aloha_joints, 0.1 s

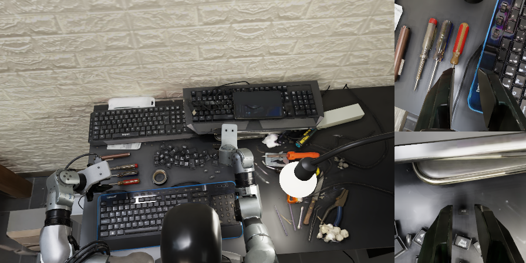R joints -74 -7 -12 32 41 75 -42, 419 -105 25, 56 -7 -82, -11 -99 1, 20. L joints -62 99 -53 15 -44 7 -74, 276 276 97, 25 -48 -84, -94 -34 -8, 22. Camera -49 -10 1014, 48 1 -88, -2 -100 -2
[-1.076, 1.720, -0.918, 0.266, -0.761, 0.117, -1.294, 0.27, -1.283, -0.119, -0.203, 0.554, 0.721, 1.311, -0.733, 0.24]

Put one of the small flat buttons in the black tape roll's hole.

[-1.076, 1.720, -0.918, 0.266, -0.761, 0.117, -1.294, 0.26, -1.254, -0.119, -0.159, 0.573, 0.705, 1.252, -0.695, 0.23]
